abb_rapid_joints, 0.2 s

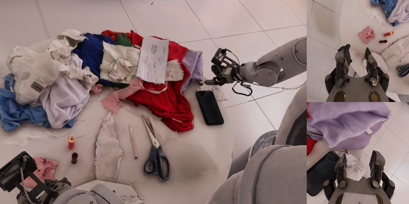R joints -5 -54 -64 -73 13 5 -21, 447 -282 36, 56 31 -77, 56 -82 8, 73. L joints 149 -38 -108 -124 19 35 -14, 222 463 168, 52 24 -82, 42 -91 0, 41. Camera 62 462 822, 36 -46 -81, -44 -85 28
T_ROB_R: MoveAbsJ [-5.3,-53.6,-64.3,-73.4,13.3,5.0,-21.0], vmax, fine, tool0;
T_ROB_R: g_MoveTo 73.1;
T_ROB_L: MoveAbsJ [149.0,-37.6,-108.1,-123.8,19.4,34.9,-14.2], vmax, fine, tool0;
T_ROB_L: g_MoveTo 40.5;

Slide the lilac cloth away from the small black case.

T_ROB_R: MoveAbsJ [-11.9,-52.7,-62.1,-67.1,12.4,1.0,-30.8], vmax, fine, tool0;
T_ROB_R: g_MoveTo 88.4;
T_ROB_L: g_MoveTo 42.2;
